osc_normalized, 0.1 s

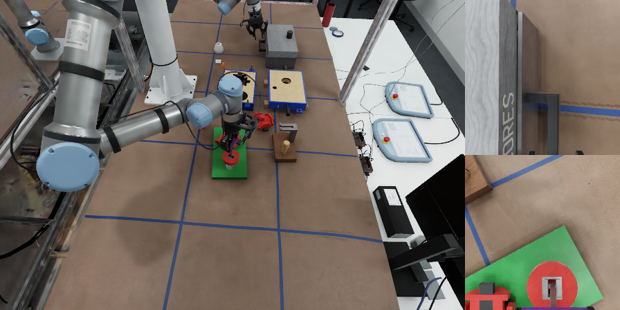R 385 -519 173, 0 1 -100, -39 -92 -1, 65. L 503 420 116, 24 0 -97, -97 -2 -24, 42. Camera 421 -1147 986, -3 58 -82, 100 6 1

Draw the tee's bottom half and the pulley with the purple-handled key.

[0.001, 0.003, 0.001, 0.000, 0.000, 0.000, 0.45, 0.000, 0.000, 0.000, 0.000, 0.000, 0.000, 0.05]
